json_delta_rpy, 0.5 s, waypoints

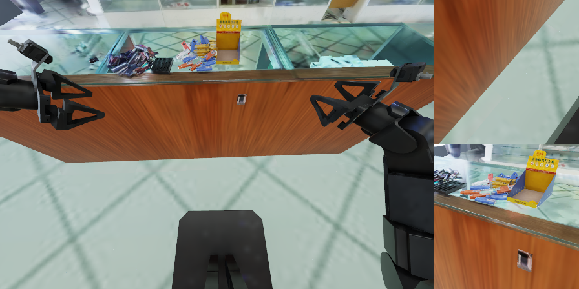R 511 -261 197, 85 52 -8, 53 -85 0, 99. L 496 352 178, 47 -56 -68, -77 -64 0, 99. Base. Camera 221 28 438, 50 -1 -87, -1 -100 0

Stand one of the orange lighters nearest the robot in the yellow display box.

{"right": {"position": {"x": 0.0, "y": 0.0, "z": -0.1}}, "left": {"position": {"x": 0.0, "y": 0.0, "z": -0.1}, "rotation": {"roll": 0.1, "pitch": 0.0, "yaw": 0.0}}, "base": {"forward": 23.0, "left": -7.8, "turn_left": 0.0}}
